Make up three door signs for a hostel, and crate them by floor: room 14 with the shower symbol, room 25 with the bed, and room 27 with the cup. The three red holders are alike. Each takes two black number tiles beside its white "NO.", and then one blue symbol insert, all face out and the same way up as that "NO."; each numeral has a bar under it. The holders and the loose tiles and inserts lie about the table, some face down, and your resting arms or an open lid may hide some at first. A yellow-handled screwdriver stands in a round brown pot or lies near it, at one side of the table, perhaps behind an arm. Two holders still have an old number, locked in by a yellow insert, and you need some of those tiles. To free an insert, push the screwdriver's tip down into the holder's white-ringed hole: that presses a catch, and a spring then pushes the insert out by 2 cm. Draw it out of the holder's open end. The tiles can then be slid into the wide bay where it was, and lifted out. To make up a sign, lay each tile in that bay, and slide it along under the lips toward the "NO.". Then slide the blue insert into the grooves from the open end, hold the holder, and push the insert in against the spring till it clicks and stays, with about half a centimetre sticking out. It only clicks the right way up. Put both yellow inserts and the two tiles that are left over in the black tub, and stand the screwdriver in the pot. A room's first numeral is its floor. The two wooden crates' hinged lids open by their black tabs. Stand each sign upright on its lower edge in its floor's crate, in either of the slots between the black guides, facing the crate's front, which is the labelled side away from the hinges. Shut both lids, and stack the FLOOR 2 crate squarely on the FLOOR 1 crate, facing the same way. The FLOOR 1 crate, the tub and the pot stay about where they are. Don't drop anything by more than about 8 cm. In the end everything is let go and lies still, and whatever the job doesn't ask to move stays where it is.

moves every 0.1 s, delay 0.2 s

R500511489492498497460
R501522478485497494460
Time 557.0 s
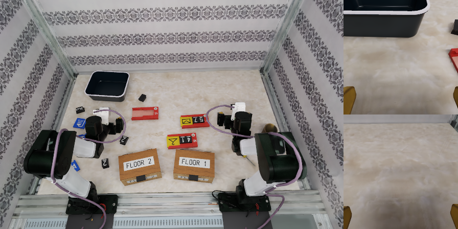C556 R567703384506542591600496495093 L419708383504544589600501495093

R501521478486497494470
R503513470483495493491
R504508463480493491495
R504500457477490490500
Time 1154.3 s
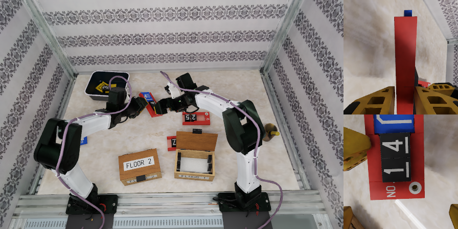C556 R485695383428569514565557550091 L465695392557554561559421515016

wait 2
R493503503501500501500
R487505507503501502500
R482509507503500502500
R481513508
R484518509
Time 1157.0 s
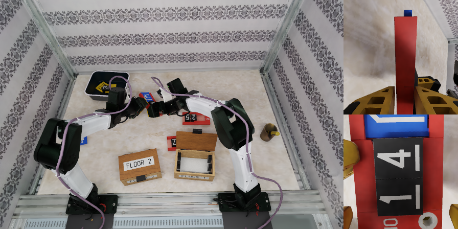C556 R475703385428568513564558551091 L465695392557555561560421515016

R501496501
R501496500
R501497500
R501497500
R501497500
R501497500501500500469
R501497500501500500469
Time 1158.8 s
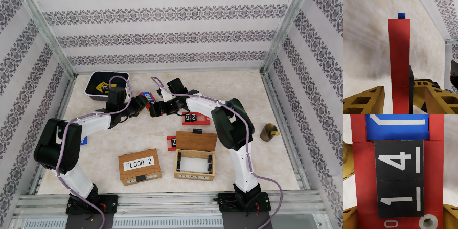C556 R475703385428568514564557551070 L465694393558552562558420513036

R499497498 L498506497497499501500
R499498498 L492504491496500502500
R499499498 L486503484495500503500
L480494476495500503500
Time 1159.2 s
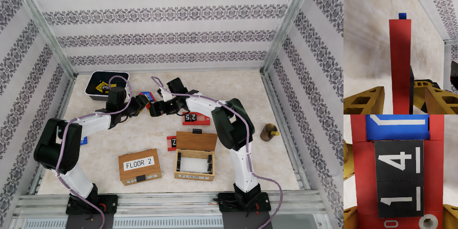C556 R475703385428568515564557552070 L465694393558553562558420513036

R500501498 L477484475498500502500
R500501498 L477479478
L484486483
L488491488500501502508
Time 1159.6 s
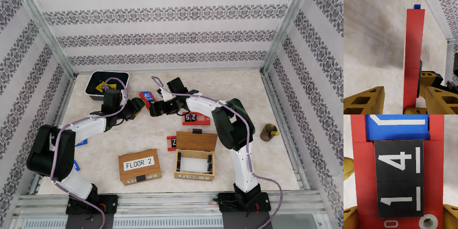C556 R476703385428568515564557552070 L460690387556554562558420517036

L490494492501501502508
L489492494502500502500
L491491496503500502500
L497495498502501502500
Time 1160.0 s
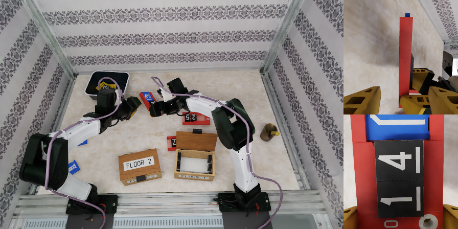C556 R476703385428568515564557552070 L457687385556553563558420516044

L501500499501502502500
L503503501500502502500
L505505502500502502500
L505506504
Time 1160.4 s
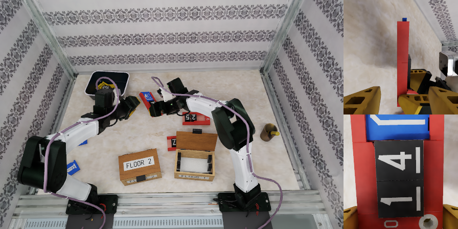C556 R476703385428568514564557552070 L456686385556552564558420515044

L505506505
L505503505
L504500504502501502500
L503498505503501502500
L503497505503501502500
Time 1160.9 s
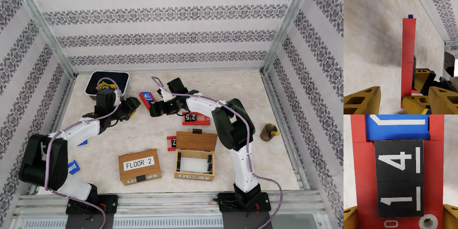C556 R475703385428568514564557552070 L457688385556554563558420517044

L502498505502501502500
L501497505
L500495505
L500494504
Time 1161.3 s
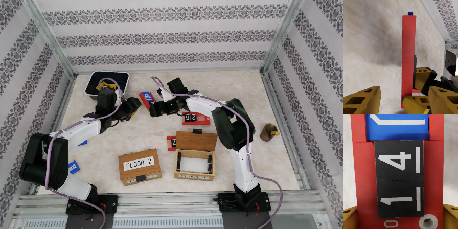C556 R475702385428568514564557552070 L458689385556554562559421516044

L500497502
hold
hold
hold
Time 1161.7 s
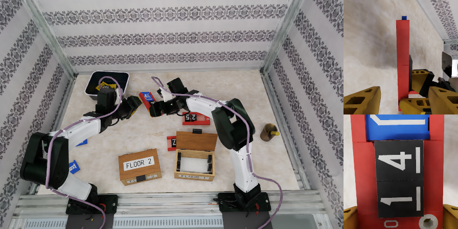C556 R475702385428568514564557552070 L458688386556553563559421514044

L504503505500499499500
L509505510501499499500
L513508513
L512508513501499498500
L510505513
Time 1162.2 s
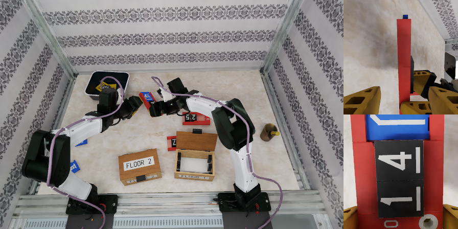C556 R475702385428568514564557552070 L460690387556554562561422514044

L507502512500498497500
L505499509500498497500
L505499507500499497500
L505502506
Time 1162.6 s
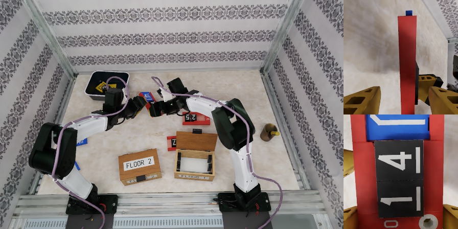C556 R475702385428568514564557552070 L463693390556555562561422513044

L506505506
L506505506
L505503505499498498500
L503499505499498498500
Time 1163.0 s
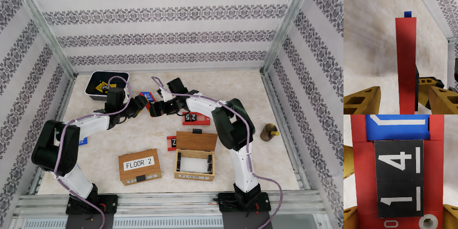C556 R475702385428568514564557552070 L464695391557555561561422513044

L501498504499498498500
L500499503499498497500
L499501501499498498500
L499502500498498498500
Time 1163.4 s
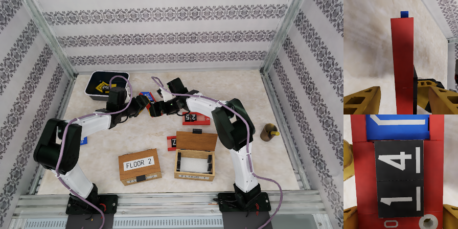C556 R475702385428568514564557552070 L465694392557554562561422512044

L499502500498498498500
L499502500
hold
hold
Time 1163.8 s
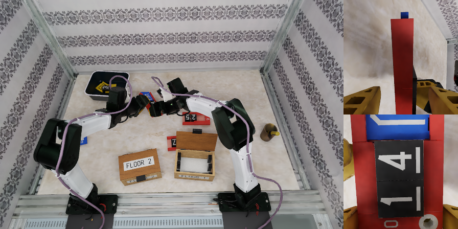C556 R475702385428568514564557552070 L465694392557554562560421514044

hold
hold
L499502499
L499502499
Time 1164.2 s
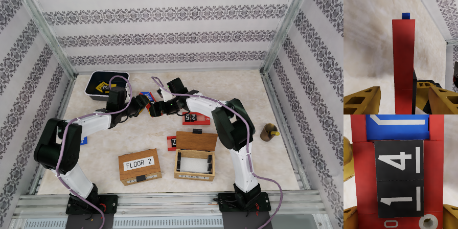C556 R475702385428568514564557552070 L465694393557554562559421514044

L499502499500500500464
L499502499500500500464
L499502499500500500482
L500501499500500500493
L500501499500500500493
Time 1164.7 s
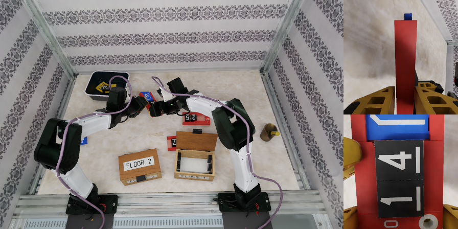C556 R476702385428568514564557552070 L465694393556554562559421515016

L500501499500501500493
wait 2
R500501500499500500522
R500500500499500500522
R500501500499500500515
R500502500 L501496501
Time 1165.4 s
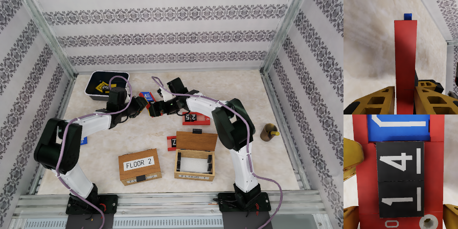C556 R475702385428567514563557552083 L465695392556554562560421515016

R500503500 L501494501
R501503500 L501494501
R509499497498500499500 L501494501
R517495494497499498500 L501494501
R526487492497500498500 L502494501
R531484490496500498500 L502494501
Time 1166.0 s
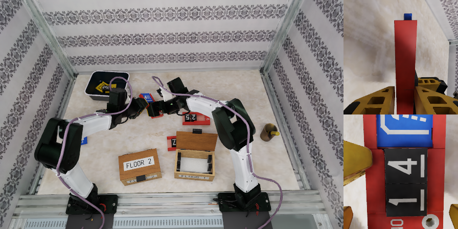C556 R475701385427567514563557553091 L465696392556555562560421516016

R533487490496501497500 L502495501
R527497489494500496500 L501495501
R523506489493501496500 L501495501
R520511491493502496500 L501495501
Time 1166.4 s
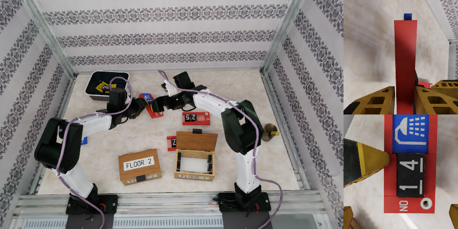C556 R481691385426565517562557555091 L465696392556555562560421516016

R519511493494502497500 L501495501
R513511493495502497500 L501495501
R507514493495501497500 L501495501
R502517492495500497500 L501495501
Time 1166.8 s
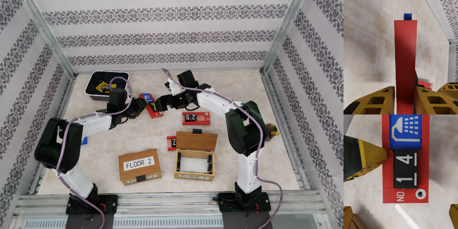C556 R485690385426565517563557553091 L465696392556555562560421516016

R501519493495500497500 L501495501
R499520494495500497500 L501495501
R499521494495500497500 L501495501
R499521494495500497500 L501495501
R500521495495501497500 L500495502
R501521496495501497500 L500496502
